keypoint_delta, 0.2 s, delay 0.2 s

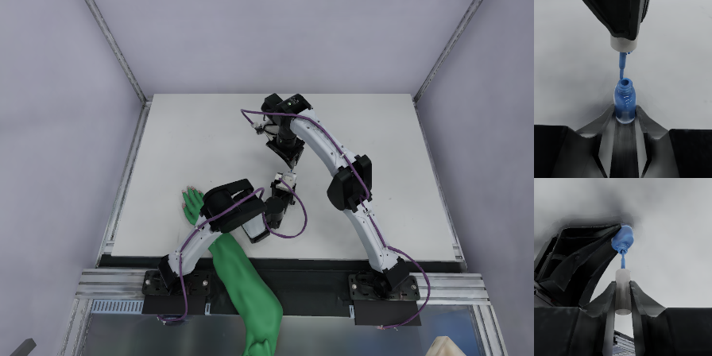R 62 828 529, -6 100 6, 66 0 75, 16. L 61 921 517, 35 4 94, 94 0 -35, 20. Camera 945, -2 87 50, 100 2 0

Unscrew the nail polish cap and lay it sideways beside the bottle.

R504487493510501516489500493 L500500500481500508520500493
